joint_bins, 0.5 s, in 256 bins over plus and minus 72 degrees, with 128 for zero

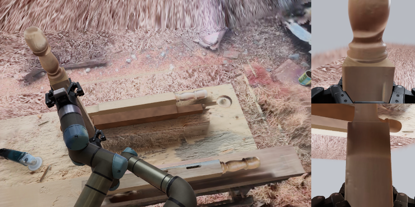R joints 135 -34 56 -187 -119 8, 685 312 291, 94 26 -24, -27 96 0, 68. L joints 56 -87 80 -158 -42 170, 689 311 695, 95 26 -17, 26 -96 0, 68. Camera 0 -1 1483, 55 -4 -83, -16 -99 -5

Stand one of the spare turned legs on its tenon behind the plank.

128 128 128 128 128 128 81 128 128 128 128 128 128 80
